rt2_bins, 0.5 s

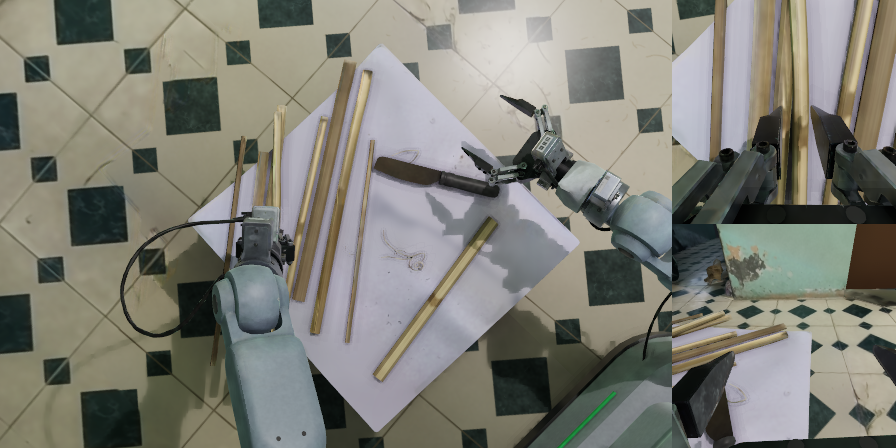R 539 -219 140, 95 13 -28, 14 -99 1, 101. L 660 139 42, 23 -26 -94, -74 -67 0, 21. Camera 555 93 1407, 3 -3 -100, -71 -70 0

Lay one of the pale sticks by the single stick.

0 128 128 128 128 128 128 0 118 129 108 128 128 128 204
